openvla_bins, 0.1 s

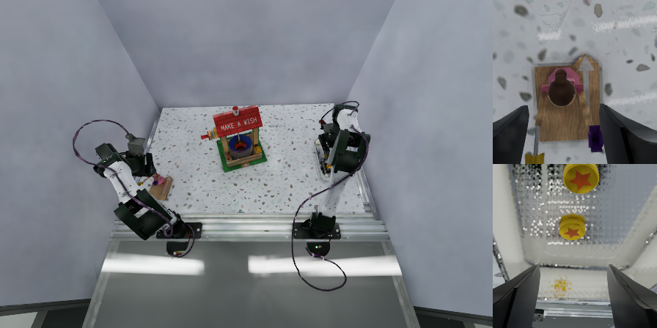R 423 -41 1007, 8 58 81, 98 -18 3, 53. L -441 24 915, 13 -16 98, 99 11 -11, 54. Camera 932, -5 -51 -86

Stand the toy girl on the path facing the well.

128 128 128 128 128 128 155 128 128 128 128 128 128 163
